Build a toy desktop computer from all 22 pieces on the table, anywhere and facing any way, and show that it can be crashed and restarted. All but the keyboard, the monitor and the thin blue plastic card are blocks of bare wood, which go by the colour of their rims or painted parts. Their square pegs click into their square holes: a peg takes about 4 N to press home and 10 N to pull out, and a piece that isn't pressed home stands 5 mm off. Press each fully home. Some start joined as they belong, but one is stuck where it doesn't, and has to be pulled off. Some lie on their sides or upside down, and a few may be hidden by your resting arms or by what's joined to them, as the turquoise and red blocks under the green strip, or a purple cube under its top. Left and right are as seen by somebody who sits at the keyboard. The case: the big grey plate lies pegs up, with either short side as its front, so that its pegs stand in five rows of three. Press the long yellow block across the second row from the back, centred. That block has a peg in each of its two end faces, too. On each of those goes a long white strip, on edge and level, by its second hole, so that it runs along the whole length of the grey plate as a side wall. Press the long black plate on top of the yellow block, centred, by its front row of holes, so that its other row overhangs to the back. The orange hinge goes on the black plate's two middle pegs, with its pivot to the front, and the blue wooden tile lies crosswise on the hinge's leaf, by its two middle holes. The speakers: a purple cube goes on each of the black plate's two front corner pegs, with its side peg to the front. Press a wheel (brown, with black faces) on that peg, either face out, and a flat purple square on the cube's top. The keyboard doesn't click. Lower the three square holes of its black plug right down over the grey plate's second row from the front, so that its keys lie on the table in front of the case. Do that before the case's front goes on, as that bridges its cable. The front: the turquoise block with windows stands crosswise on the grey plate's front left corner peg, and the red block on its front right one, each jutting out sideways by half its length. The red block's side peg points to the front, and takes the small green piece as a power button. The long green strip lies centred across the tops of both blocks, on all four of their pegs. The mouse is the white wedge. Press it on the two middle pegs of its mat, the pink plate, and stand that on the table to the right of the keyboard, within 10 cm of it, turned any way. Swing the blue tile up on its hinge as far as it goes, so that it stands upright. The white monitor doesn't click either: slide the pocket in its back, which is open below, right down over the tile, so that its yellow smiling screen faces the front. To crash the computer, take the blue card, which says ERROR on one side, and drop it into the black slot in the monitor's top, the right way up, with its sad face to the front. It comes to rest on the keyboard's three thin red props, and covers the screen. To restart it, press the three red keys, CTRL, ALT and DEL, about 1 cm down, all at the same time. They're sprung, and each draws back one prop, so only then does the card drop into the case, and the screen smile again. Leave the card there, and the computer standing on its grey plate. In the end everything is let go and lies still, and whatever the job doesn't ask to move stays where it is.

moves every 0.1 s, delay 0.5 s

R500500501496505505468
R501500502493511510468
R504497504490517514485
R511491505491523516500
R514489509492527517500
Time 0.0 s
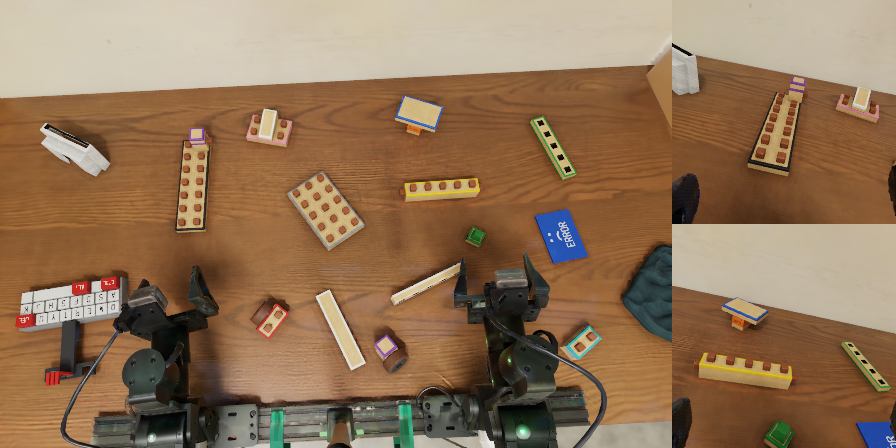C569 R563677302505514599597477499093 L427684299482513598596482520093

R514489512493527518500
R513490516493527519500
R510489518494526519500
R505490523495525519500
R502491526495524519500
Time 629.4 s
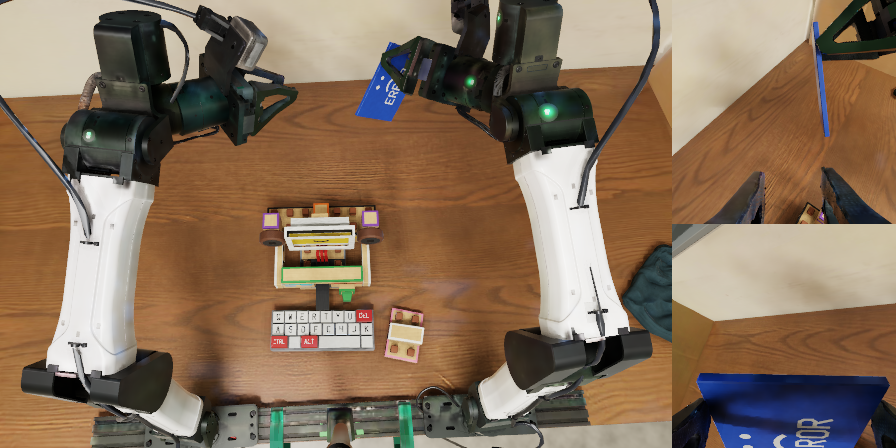C569 R521628359439547564574562525075 L485620344580537548556486418029

R497489489500506506490 L511520510495503499500
R497488488500505505490 L510517509496502499500
R497487488500505505490 L510516509496502499500
R497487489501505505490 L510519510495502500500
R499485489502504504490 L507519511495501500500
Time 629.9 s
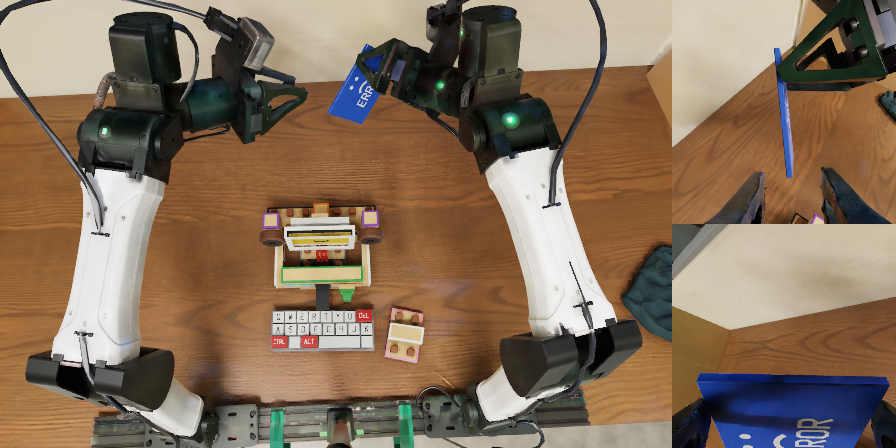C569 R514632361437545564569570519075 L489622345583534543551481416029

R500483488502503503490 L505517510496501500500
R501480487503502503490 L503513508
R501480487504502502490 L502512508
R501480487504501502490 L503512508
R501480487504501502490 L502511508
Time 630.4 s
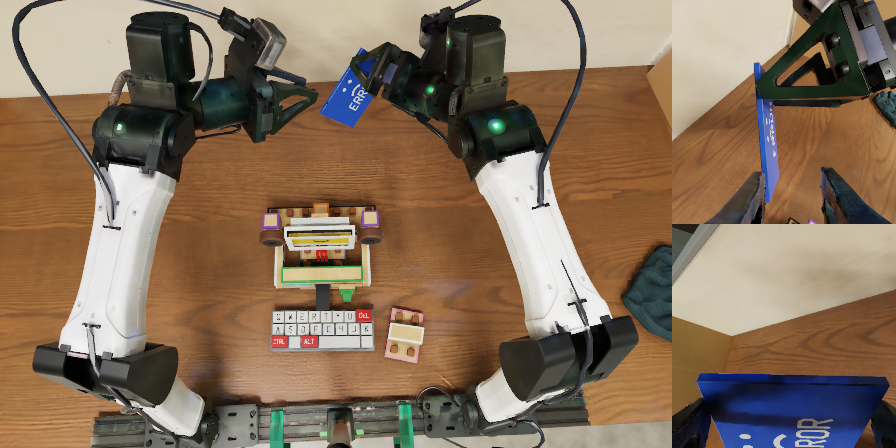C569 R512635361439545565567573513075 L492623346584534541550479416029

R501479486504501502490 L502511508
R501480486504501502490 L503511508
R501480487504501502490 L503511508
R501479487503501502490 L502511508
R501479487503501502490 L502512508
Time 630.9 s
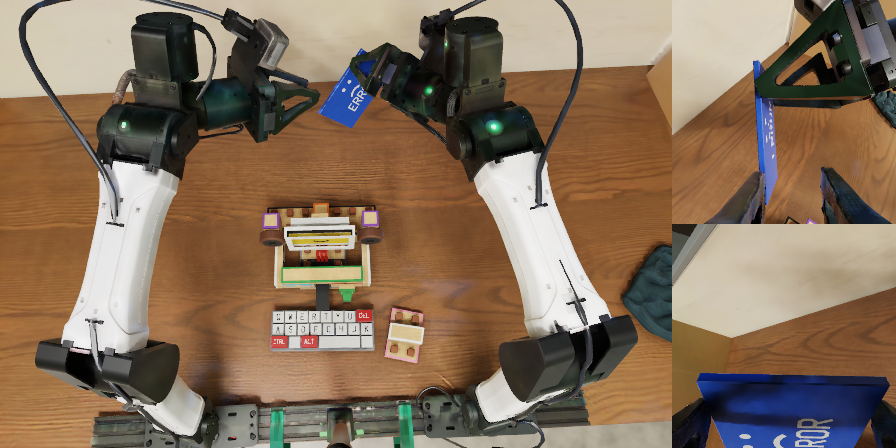C569 R512636362439545565567574512075 L492624346584535541550478416029

R501479487504501502490 L502512508
R501479487504501502490 L502512508
R501479487504501502490 L502512508
R501479487504501502490 L502512508
R501479487504501502490 L502510507
R501479487504502502490 L502507504
R501479487504502502490 L501502501
R501481489503501502490
R501486491
R501489492
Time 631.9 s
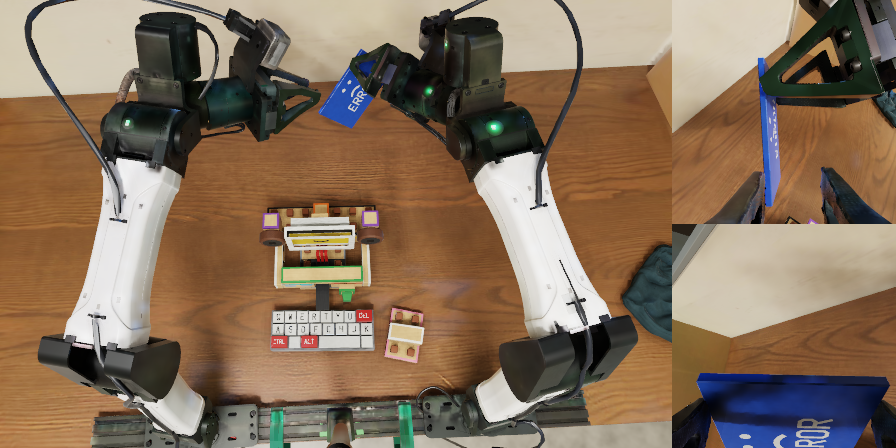C569 R512636362439545565567574512075 L493626348584535540550477417029

R501489492
R501489493
R501489492
R501489492
R501489493
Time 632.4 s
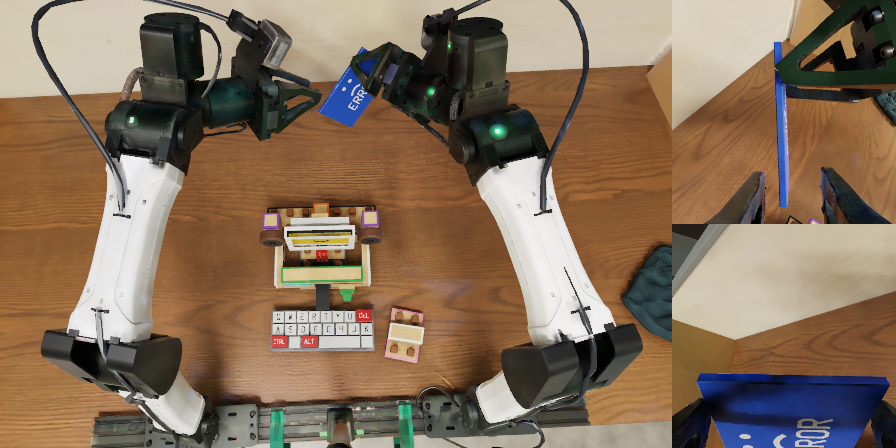C569 R512633360439543566566574512075 L493627349584536540550476417029

R501489493 L507505504
R501489492 L514511508
R501489493 L519516510498500499500
R501489493 L517521510495499500500
R501489492 L512523510493497501500
R501489493 L507519508494497501500
R501489493 L505516507496497501500
